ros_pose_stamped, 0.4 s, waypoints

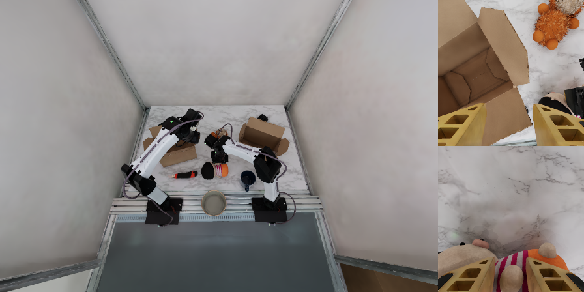R 242 -9 70, 3 8 -100, -1 -100 -8, 27. L 304 137 259, 41 -2 -91, -22 -97 -7, 40. Camera -157 1 984, 49 -1 -87, -1 -100 1
right_pose: {position: {x: 0.2423, y: -0.0089, z: 0.0696}, orientation: {x: -0.999, y: 0.006, z: -0.012, w: 0.041}}
right_gripper: {position: 0.0268}
left_pose: {position: {x: 0.3036, y: 0.1373, z: 0.2588}, orientation: {x: -0.971, y: 0.115, z: -0.207, w: 0.012}}
left_gripper: {position: 0.0402}

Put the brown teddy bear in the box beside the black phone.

right_pose: {position: {x: 0.2449, y: -0.0065, z: 0.0751}, orientation: {x: -0.998, y: 0.005, z: -0.017, w: 0.052}}
right_gripper: {position: 0.0266}
left_pose: {position: {x: 0.3037, y: 0.1375, z: 0.2590}, orientation: {x: -0.971, y: 0.115, z: -0.207, w: 0.012}}
left_gripper: {position: 0.0404}
